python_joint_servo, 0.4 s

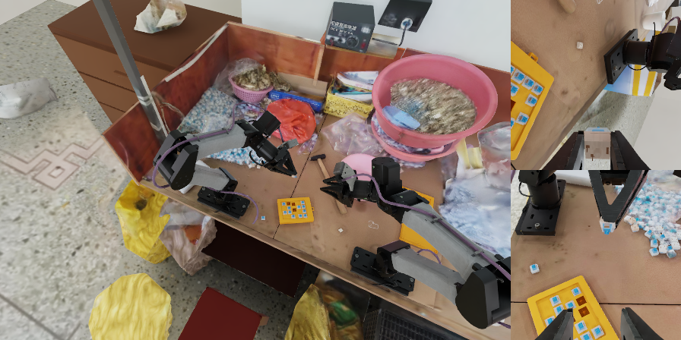R joints 44 52 30 -13 -41 -27, 118 -31 195, -1 90 -44, 100 3 3, 25. L joints -24 57 33 -38 57 -28, 131 88 176, -10 -88 -47, -14 -46 88, 13. Camera -353 0 928, 49 23 -84, 43 -90 0
right.servo_j([0.770, 0.915, 0.525, -0.232, -0.709, -0.464])
right.gripper.move(0.025)
left.servo_j([-0.412, 0.990, 0.585, -0.660, 1.003, -0.485])
left.gripper.move(0.013)

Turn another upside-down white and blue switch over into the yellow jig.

right.servo_j([0.683, 0.820, 0.441, -0.025, -0.853, -0.317])
left.servo_j([-0.648, 0.888, 0.408, 0.079, 0.914, -1.219])
left.gripper.move(0.006)
